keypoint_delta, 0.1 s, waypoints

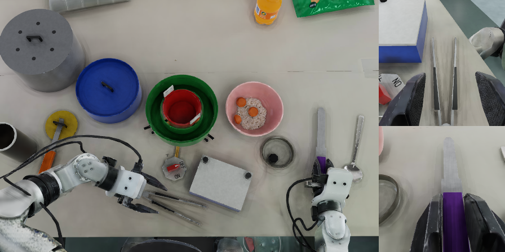R 303 894 182, 10 36 93, 99 0 -10, 20. L -69 868 96, 83 47 -32, -35 -1 -94, 46. Camera 923, 0 96 29, 100 0 0

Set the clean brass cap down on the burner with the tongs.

R500514498520500498480500502 L499501500500498496503498505
